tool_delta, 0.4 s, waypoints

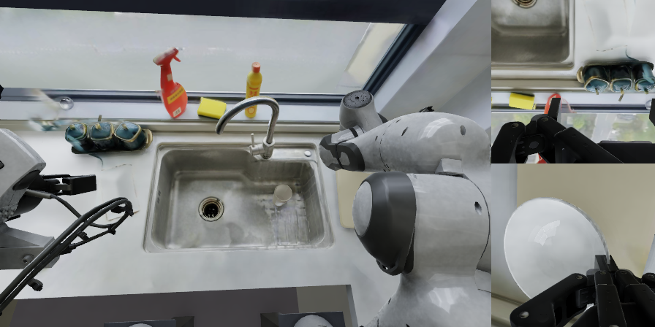R 454 788 439, 40 92 1, -92 40 -3, 4. L -312 469 188, -1 88 48, -100 0 -3, 89. Camera 867, 6 89 45, 100 -7 0

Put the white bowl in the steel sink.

R511504454500501499496
